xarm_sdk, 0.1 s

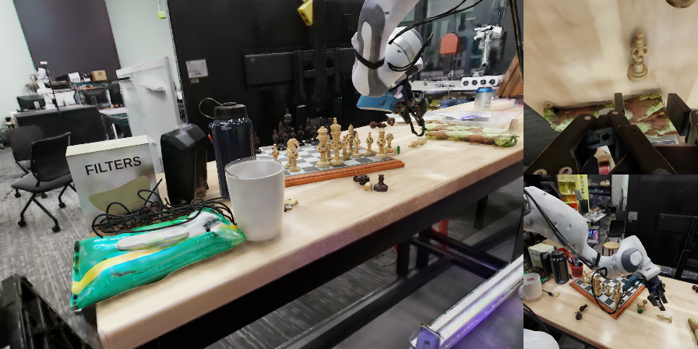R 477 -309 87, -11 -60 -80, 98 -18 1, 46. Camera -68 576 266, 82 -47 -32, -52 -85 -8
arm.set_servo_cartesian([476.9, -308.6, 87.3, 179.6, 37.2, 79.3])
arm.set_gripper_position(440)

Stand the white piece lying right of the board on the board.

arm.set_servo_cartesian([483.0, -303.1, 76.2, 179.9, 35.4, 79.4])
arm.set_gripper_position(437)
